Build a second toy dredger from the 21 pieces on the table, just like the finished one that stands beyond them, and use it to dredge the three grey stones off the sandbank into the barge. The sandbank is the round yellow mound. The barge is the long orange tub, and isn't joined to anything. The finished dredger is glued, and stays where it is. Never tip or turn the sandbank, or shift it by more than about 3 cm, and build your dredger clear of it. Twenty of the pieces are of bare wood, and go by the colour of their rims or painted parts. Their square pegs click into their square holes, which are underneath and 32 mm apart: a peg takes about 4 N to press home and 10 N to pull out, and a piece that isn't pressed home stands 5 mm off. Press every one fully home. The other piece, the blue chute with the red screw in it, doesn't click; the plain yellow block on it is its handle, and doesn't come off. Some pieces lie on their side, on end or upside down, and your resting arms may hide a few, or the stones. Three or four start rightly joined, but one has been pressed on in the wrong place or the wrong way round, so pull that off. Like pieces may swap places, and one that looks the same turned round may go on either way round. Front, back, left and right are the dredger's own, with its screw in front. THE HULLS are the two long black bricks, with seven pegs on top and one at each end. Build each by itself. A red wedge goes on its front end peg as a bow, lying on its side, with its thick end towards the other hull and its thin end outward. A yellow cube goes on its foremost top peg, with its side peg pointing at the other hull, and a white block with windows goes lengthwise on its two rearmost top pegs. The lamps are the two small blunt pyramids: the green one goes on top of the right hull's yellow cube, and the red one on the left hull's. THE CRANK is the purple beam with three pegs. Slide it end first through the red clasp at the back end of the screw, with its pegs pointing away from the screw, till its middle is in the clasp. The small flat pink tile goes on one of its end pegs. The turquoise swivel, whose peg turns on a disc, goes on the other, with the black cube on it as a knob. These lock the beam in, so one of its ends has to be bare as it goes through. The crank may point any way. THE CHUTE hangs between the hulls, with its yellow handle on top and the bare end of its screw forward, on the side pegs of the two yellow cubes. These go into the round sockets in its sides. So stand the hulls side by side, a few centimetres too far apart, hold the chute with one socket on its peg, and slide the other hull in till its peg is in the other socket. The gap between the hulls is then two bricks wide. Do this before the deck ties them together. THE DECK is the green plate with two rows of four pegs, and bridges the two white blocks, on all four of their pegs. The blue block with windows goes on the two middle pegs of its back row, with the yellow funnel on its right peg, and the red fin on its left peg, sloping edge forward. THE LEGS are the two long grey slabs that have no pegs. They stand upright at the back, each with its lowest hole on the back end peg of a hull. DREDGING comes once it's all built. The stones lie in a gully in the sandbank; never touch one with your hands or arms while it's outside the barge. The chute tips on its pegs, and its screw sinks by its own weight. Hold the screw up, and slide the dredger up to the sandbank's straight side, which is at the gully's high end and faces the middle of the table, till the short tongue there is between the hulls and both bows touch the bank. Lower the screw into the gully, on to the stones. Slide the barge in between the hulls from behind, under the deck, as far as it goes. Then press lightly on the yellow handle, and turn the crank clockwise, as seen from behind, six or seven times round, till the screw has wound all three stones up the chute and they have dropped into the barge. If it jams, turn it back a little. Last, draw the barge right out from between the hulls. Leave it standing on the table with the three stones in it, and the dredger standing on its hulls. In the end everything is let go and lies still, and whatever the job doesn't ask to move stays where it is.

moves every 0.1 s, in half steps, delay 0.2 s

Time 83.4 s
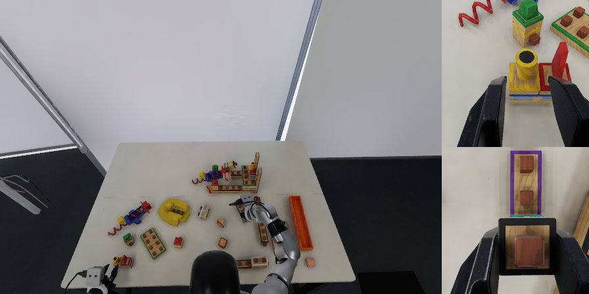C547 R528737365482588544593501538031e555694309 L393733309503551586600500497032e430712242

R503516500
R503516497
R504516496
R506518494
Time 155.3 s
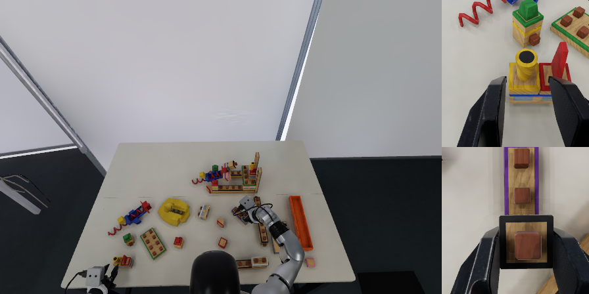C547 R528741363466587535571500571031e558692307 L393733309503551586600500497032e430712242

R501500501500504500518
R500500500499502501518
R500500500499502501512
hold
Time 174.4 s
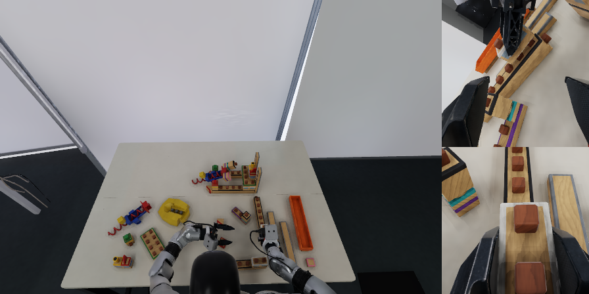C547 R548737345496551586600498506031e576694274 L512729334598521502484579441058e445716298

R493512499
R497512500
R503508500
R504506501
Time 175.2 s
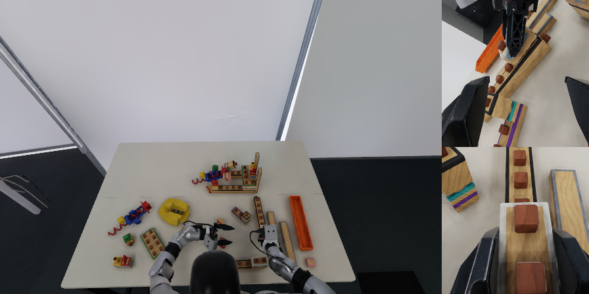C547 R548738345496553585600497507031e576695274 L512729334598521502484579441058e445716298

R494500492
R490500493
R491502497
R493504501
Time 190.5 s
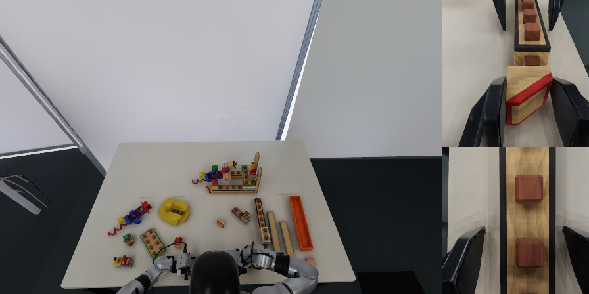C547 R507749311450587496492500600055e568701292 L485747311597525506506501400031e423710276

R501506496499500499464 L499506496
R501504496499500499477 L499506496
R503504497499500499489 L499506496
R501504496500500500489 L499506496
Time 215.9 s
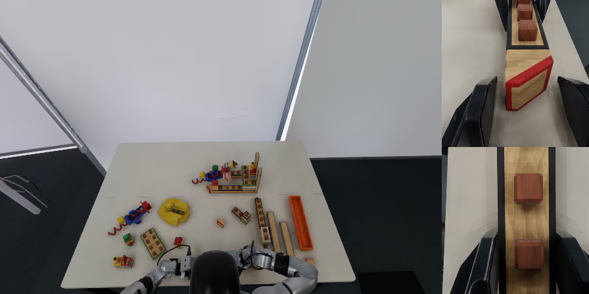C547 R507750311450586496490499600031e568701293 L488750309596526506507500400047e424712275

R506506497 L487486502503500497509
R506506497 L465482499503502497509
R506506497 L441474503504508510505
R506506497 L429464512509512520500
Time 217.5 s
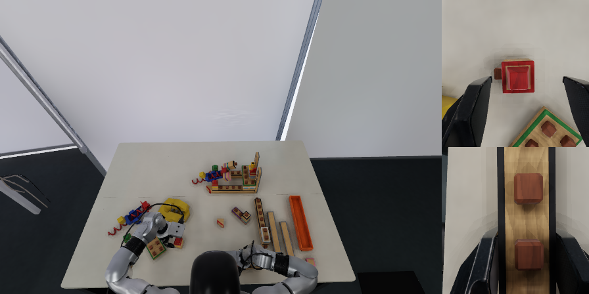C547 R507750311450586496490499600031e568701293 L453736331533594492479499402055e421686291

R460484500499522499490 L496492513506498503500
R445482502500524500490 L499490513
R439488505500526500490 L497490514
R448494507500528497490 L500488514e503484506
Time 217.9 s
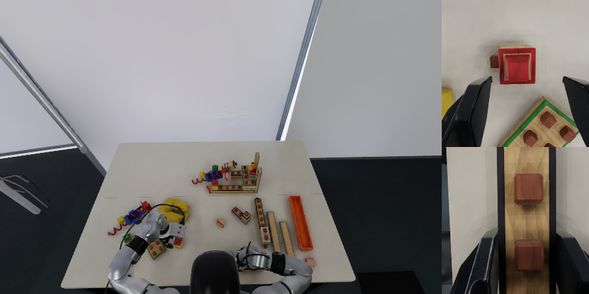C547 R502749311451587499500501600031e563705295 L451738332526596491479497402055e422686292

R458502509501526496490e432546512 L500490511e501484504
R469506509501522496490e452522512
R486514503500512497490
R490516499
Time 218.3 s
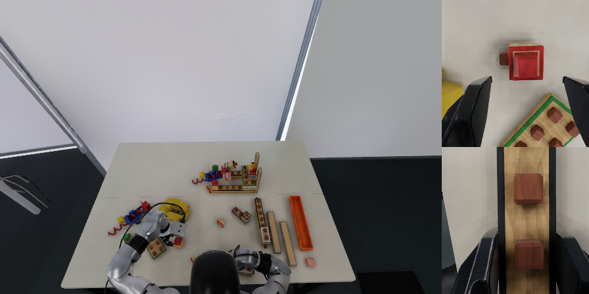C547 R492748311451587507515500599031e551716298 L451737333525597494479499402055e422684293

R494512500 L500496503
R494508497e504490507
R497506497499500499518
R499506493496500499518
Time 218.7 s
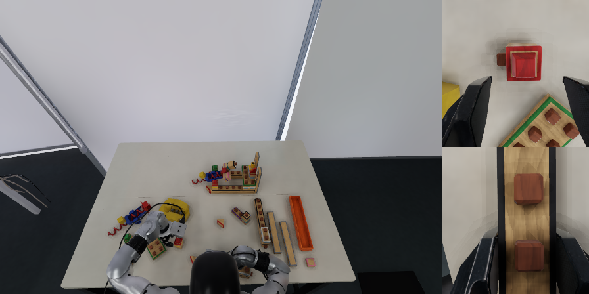C547 R490750312451587509518500598031e550715299 L451737333525597493480499402055e422685292

R499502493496498499512
R501502490
R501502493
R501502496
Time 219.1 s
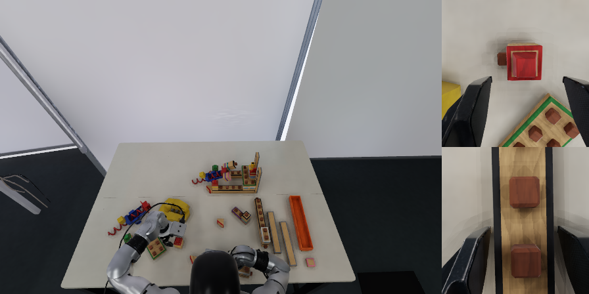C547 R490751313451587510519499598047e550715300 L451737333525597494480499402055e422684292

hold
R508490497
R516478496
R521462498
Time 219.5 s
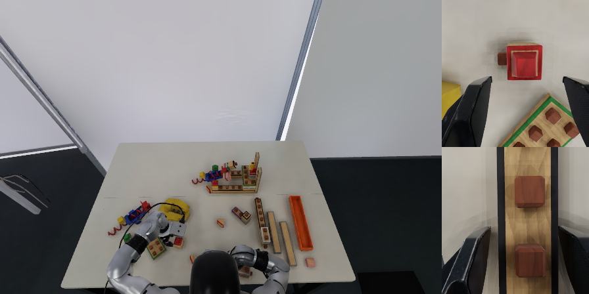C547 R490751312452587509518500598047e550714300 L451737333525597494480499402055e422684292

R518450504504502504500
R517450503504502504500e523468514
R513454501503500506500e527458515
R500468500501500507500 Le503490503
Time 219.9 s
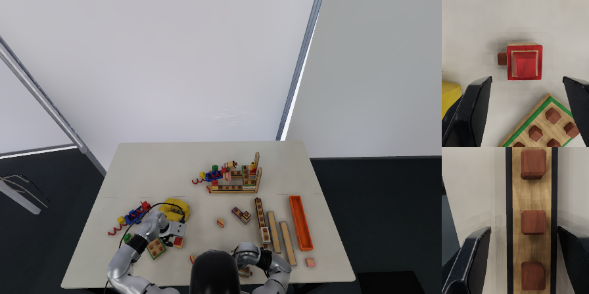C547 R495746310454589507518501598047e551713300 L451737333525597494480499402055e422684292

R492482500501500507500 Le503488503
R489490503503502506500
R492490506503502506500 L500506497
R492490506
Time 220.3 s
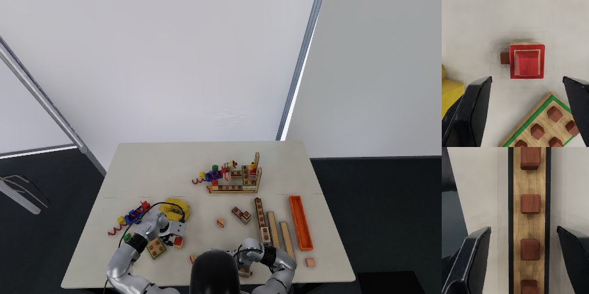C547 R497742310454588507517501599047e554709302 L451736334525597494479500402055e422683293

R492490509
R494492511
R497494509
R499498504
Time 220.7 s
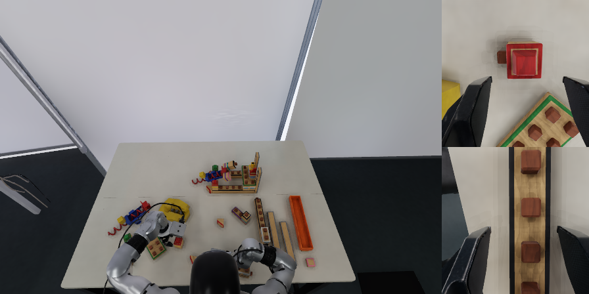C547 R496742310452588507517501598047e554709302 L451737333525597494480499402055e422683293

hold
hold
hold
hold
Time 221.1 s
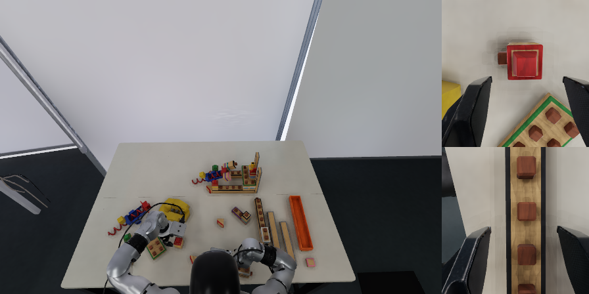C547 R495741311452587508518500598047e554709302 L451737333525597494480499402055e422683293

L506520500500498500500
L511538500501496499500
L513548498
Re511476508 L508548497
Re514470511 L506538497
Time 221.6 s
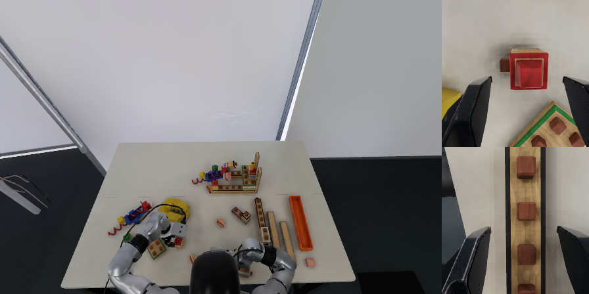C547 R496741311452587508518500598047e554709302 L453739334526596494480500402055e423684293

R499500496 L501532499
R494500492 L496520499
L496512499
L493504499500500503463
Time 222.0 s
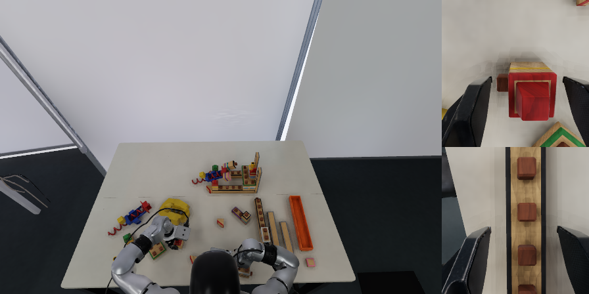C547 R495741310451587508518500598047e556706303 L455746333527596495481500402055e424687294

L494504497499500501463
L494504497499500501477
L494504497499500501488
L496504499500498503488
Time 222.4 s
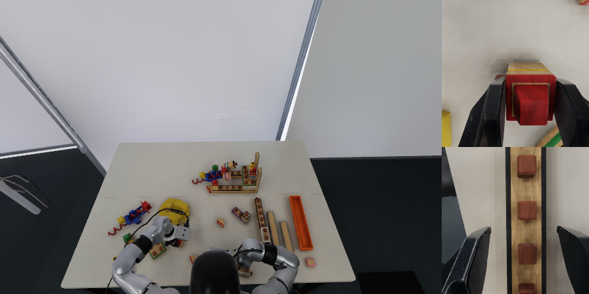C547 R496741310452587508518501598047e556705303 L455747333527596495481500402031e424687295

L496504499500498503488
R510486510499510510500 L496478499
R521474518497522520500 L496454499
R543452542497534531500e577462436 L525428486499488490490
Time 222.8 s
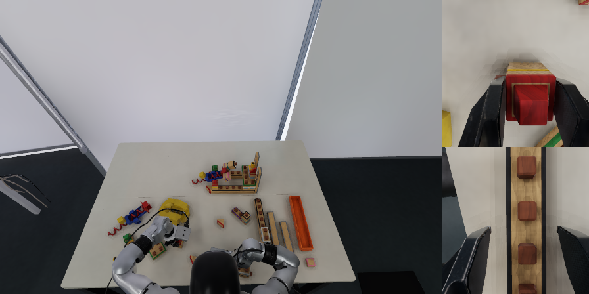C547 R496741310451587508518501598047e558704302 L455747333527596495482500402031e424687294

R553436560497540537500e580444424 L559416474500476477490
R571438573500538525500 L586430447491472475490
R580448573502532516500 L600448430489476477490
R587462563507520499500 L594472421491500494490
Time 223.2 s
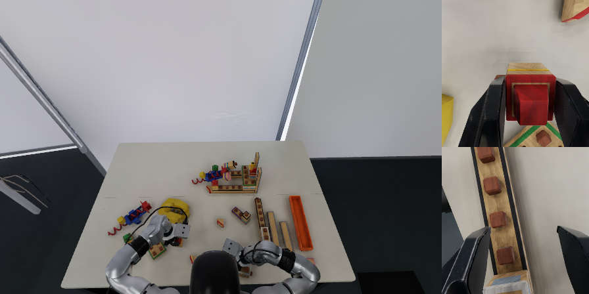C547 R506735316442580514538511592047e569698292 L458736330531595497492499400031e422683292

R585472545510510490500 L579486420497518511490
R572480529514500483500 L557504439503528520490
R565484522517498480500 L539518452506526520490
R538488515513498487500 L517518474504516513490
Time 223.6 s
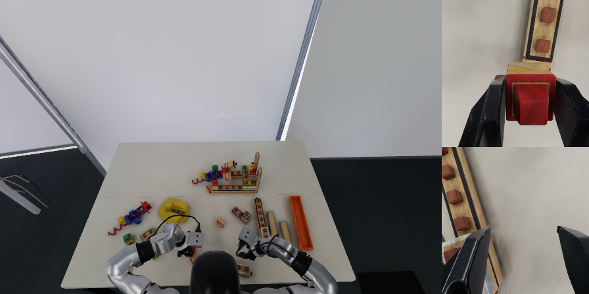C547 R521730324445581521548510587047e575687283 L474732318532594494491497400031e424681294

R518490513508498494500 L503508486501506507490
R503492511 L500500494
R507496510
R507498510 L503498497
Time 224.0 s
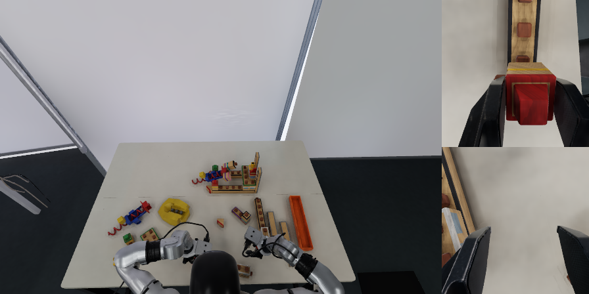C547 R527728325450583524547503588047e576682280 L477734314525597493483498401031e427682299

R509500506 L504498499
R507498507 L504498499
R504498504 L503500497
R501498504
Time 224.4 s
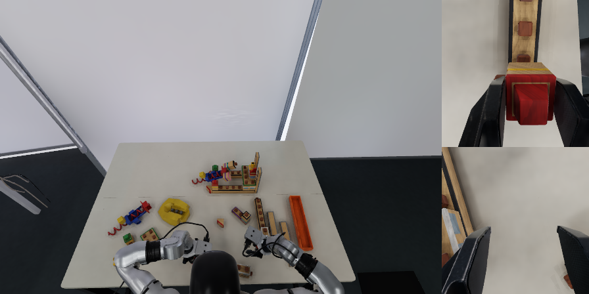C547 R527728325450583525547502588047e576682280 L477734314525597494483498401031e427682299

hold
hold
hold
hold
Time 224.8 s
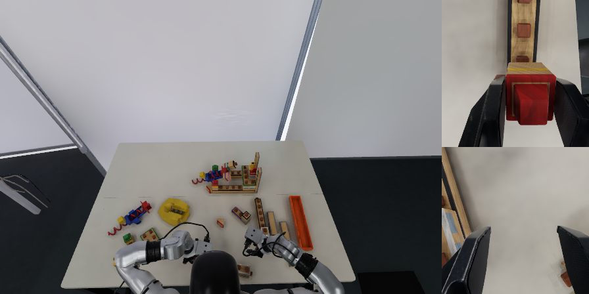C547 R527728326450583526547501588047e576682280 L477734314525597493482498402031e427682299

L511496500500502497490
L524494501500504494490
L520502503
L511508506
L501510507
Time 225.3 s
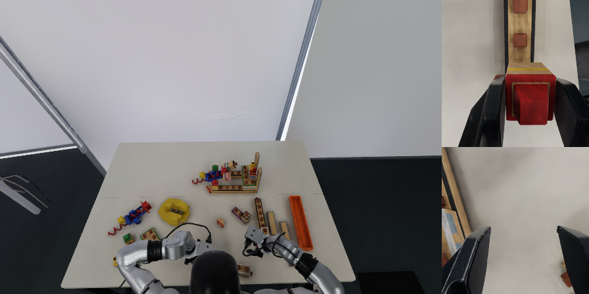C547 R527728326450583526547501588047e576682280 L479734313526596492480497402031e428682300

L500508503
L494510500
L494512497497498503490
L489512494
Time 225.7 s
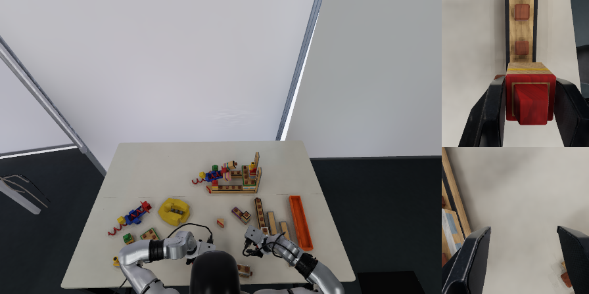C547 R527728326450583526547501588047e576682280 L481735313527596492480497402031e429683301

L487510493497498503490
L489510497
L489510503497496506490
L492508506497496506490
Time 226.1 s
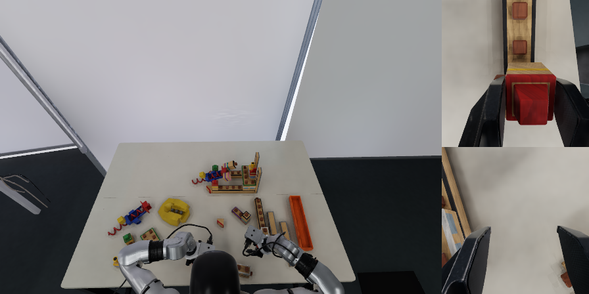C547 R527728326450583526547501588047e576682280 L480736312528596491479497402031e428684301

L494508506496496504490
L499508501
L500510500
L499510496
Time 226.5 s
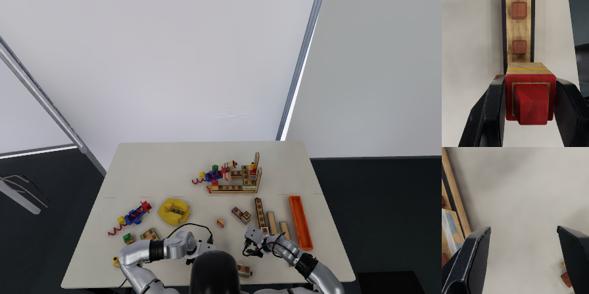C547 R527728326450583526547501588047e576682280 L480736312527596490479496402031e429683301

L499508493
L494508492
L491508492
L489508494
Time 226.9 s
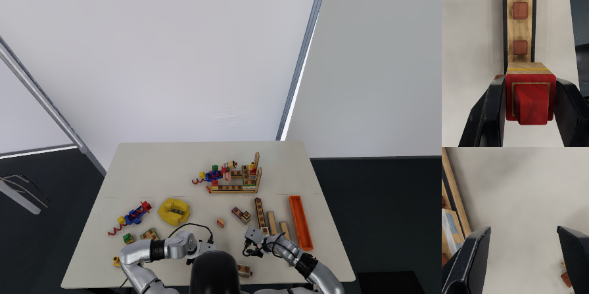C547 R527728326450583526547501588047e576682280 L481736312526596490480496402031e429684301

L487508496
L489510497
L493510499496496504490
L493510499496496504490
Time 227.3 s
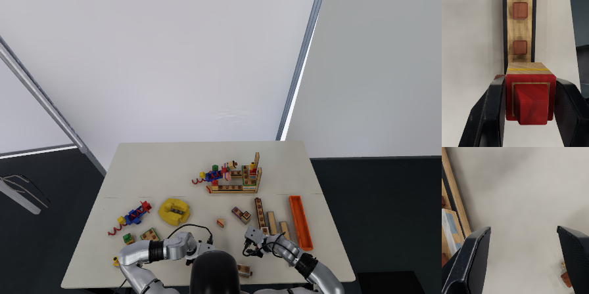C547 R527728326450583526547501588047e576682280 L480736312528596491479497402031e429684301

L491510497496496504490
L493510496
L493510496
L493510496
